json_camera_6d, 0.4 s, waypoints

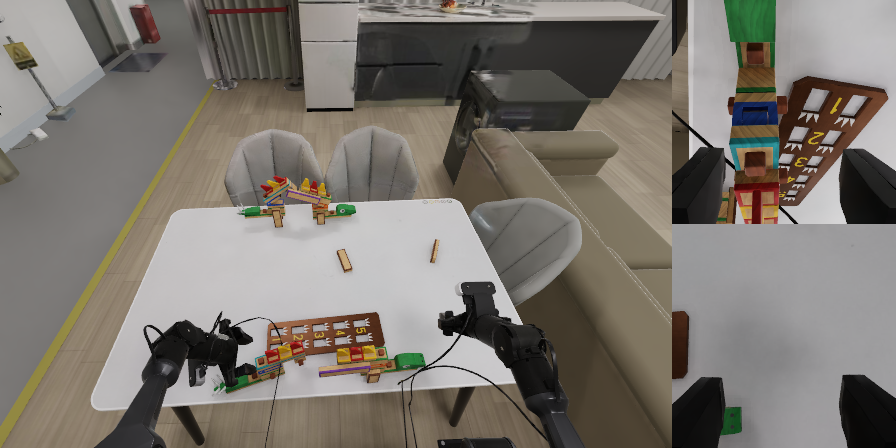R 297 223 726, -4 11 99, 100 -2 4, 60. L -221 332 767, 42 46 79, -32 -73 60, 60. Camera 907, 0 -69 -72
{"right": {"position": [0.297, 0.223, 0.726], "rotation": [-0.021, -0.993, 0.112, 0.999, -0.016, 0.043], "gripper": 0.060}, "left": {"position": [-0.221, 0.332, 0.767], "rotation": [-0.850, 0.502, 0.157, -0.323, -0.733, 0.599], "gripper": 0.060}}

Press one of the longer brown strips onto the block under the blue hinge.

{"right": {"position": [0.308, 0.208, 0.732], "rotation": [-0.008, -1.000, 0.026, 1.000, -0.009, -0.005], "gripper": 0.061}, "left": {"position": [-0.207, 0.342, 0.758], "rotation": [-0.817, 0.551, 0.168, -0.325, -0.682, 0.655], "gripper": 0.060}}
